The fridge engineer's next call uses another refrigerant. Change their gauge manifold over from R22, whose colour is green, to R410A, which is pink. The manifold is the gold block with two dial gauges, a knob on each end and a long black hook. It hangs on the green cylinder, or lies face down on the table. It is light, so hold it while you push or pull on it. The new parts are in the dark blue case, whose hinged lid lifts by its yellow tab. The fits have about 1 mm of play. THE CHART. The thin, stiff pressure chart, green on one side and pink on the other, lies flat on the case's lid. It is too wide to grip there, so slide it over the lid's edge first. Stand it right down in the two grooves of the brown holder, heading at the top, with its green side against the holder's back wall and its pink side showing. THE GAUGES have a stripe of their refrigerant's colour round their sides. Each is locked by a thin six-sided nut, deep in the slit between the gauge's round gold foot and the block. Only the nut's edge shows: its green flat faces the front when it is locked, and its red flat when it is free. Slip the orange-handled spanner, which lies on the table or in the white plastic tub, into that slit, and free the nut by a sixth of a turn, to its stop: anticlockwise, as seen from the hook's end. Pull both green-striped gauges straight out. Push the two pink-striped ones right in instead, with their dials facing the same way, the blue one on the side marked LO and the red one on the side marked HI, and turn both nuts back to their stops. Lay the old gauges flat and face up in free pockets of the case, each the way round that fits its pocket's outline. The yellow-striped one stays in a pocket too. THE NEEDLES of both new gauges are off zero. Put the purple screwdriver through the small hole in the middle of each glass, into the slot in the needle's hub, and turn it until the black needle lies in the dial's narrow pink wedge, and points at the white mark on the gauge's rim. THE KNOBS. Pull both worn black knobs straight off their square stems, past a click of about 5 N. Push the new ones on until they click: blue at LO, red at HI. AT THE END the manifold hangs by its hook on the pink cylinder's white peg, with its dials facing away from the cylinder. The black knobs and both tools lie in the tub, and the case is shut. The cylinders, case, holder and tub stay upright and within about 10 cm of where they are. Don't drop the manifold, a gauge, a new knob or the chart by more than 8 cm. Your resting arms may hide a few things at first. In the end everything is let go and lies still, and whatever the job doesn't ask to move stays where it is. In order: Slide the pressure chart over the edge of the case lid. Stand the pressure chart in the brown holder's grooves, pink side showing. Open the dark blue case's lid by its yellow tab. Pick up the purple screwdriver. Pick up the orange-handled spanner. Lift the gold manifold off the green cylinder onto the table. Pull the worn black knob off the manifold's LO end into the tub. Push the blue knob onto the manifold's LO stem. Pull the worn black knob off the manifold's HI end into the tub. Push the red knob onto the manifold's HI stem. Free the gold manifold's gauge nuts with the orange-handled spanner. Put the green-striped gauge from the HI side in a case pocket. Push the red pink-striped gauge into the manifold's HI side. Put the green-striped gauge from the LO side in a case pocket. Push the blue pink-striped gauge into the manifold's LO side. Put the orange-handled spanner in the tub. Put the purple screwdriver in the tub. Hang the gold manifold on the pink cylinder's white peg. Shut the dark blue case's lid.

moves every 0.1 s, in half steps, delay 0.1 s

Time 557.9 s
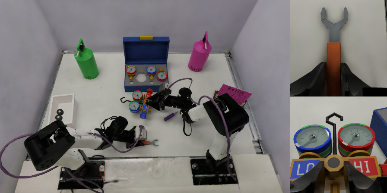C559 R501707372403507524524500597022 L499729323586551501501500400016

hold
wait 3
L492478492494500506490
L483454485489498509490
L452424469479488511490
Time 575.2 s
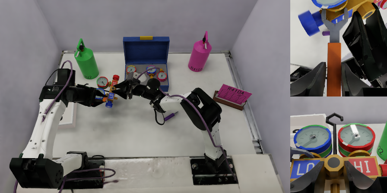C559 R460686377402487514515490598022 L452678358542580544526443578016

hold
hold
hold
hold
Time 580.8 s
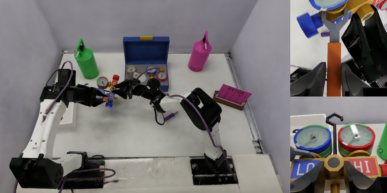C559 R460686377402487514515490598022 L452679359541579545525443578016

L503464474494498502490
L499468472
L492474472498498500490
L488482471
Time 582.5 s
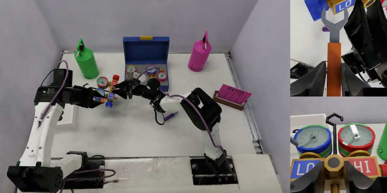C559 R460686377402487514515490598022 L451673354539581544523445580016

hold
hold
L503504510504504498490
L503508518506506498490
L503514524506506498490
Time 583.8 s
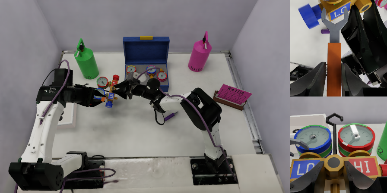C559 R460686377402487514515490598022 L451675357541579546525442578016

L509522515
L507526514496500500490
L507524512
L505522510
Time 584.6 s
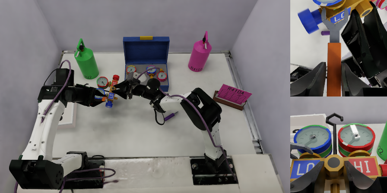C559 R460686377402487514515490598022 L452677358541579545525443578016

L504514506
L502508506
L500502504
hold
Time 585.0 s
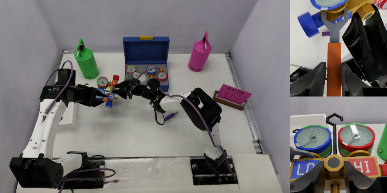C559 R460686377402487514515490598022 L452679359542579544525443578016

hold
hold
hold
L501494490496498502490
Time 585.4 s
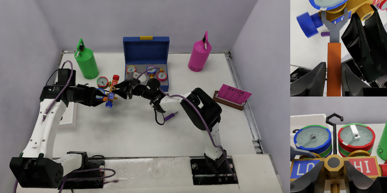C559 R460686377402487514515490598022 L452678359541579545525443578016

L501486482494498502490
L503476476494498502490
L503464472
L497466472
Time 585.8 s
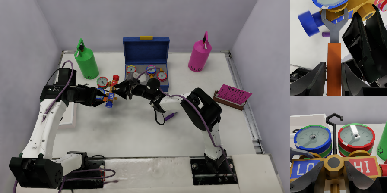C559 R460686377402487514515490598022 L453678358540580544525444579016

L494472472500498500490
L488478471
L487480473
L487484481502498500490
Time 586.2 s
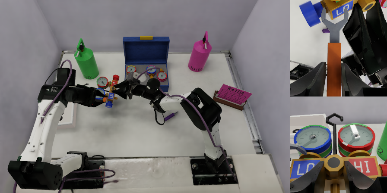C559 R460686377402487514515490598022 L453675356540581544525445580016

L491486487
L493488490
L495488490
L495488490
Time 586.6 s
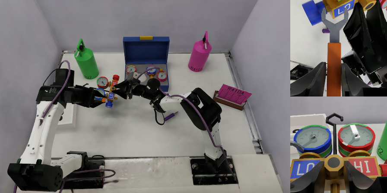C559 R460686377402487514515490598022 L452675355540581544524445580016

L497488490
L498488494
L500490496
L500494500
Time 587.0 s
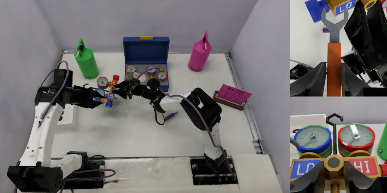C559 R460686377402487514515490598022 L451674354539581545523445580016

L502498500
hold
hold
hold
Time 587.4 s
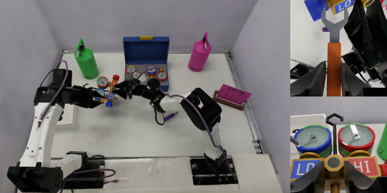C559 R460686377402487514515490598022 L451673354539580545524444579016

L501506510502502498490
L503510518504504498490
L503516524
L503524528502504498490
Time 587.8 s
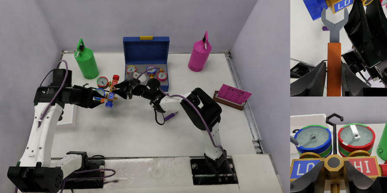C559 R460686377402487514515490598022 L451673354541580545524443579016

L501524524
L499524520
L499522516
L501520514
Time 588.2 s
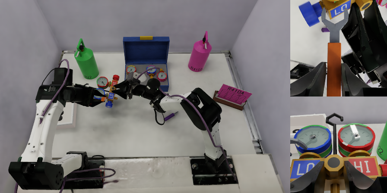C559 R460686377402487514515490598022 L451674356542579544525443578016

L503522512
L507520512
L509520513
L507522512
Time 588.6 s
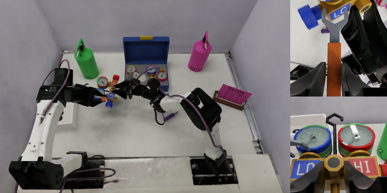C559 R460686377402487514515490598022 L451675357542579545525442578016

L505526514496498500490
L503526512
L503522510
L504518508
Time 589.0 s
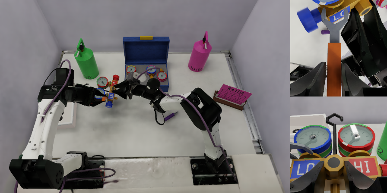C559 R460686377402487514515490598022 L452677358542579545525443578016

L504516508
L504516508
L504516506
L504514506
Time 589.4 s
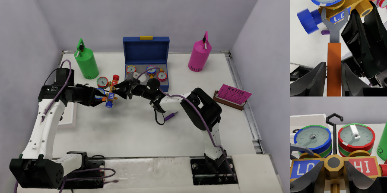C559 R460686377402487514515490598022 L452677358542579544525443578016

L502508506
L500504504
hold
hold
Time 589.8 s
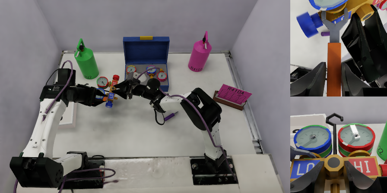C559 R460686377402487514515490598022 L452678359542579544525443579016

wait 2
L501494490498500502490
L501486482494498502490
L503474476
L504464470
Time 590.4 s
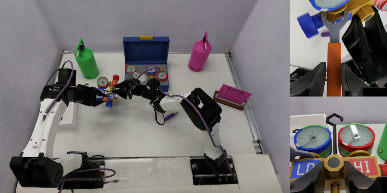C559 R460686377402487514515490598022 L452679359541580544525444579016

L497464472498500500490
L492472472500498500490
L487476473
L487478475504498500490
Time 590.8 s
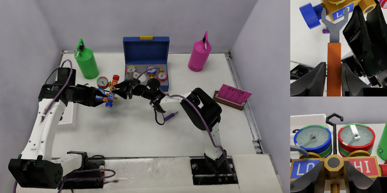C559 R460686377402487514515490598022 L453676356540581543525445580016

L487480483
L489482487
L493486490
L495488490
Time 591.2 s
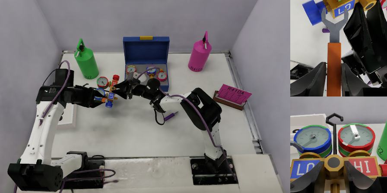C559 R460686377402487514515490598022 L452675355540580544523445580016

L495486490
L494486492
L496486492
L498486494
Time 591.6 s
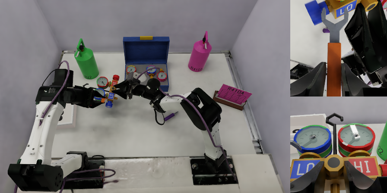C559 R460686377402487514515490598022 L451675355539581544523445580016

L500492496
L502496498
hold
hold
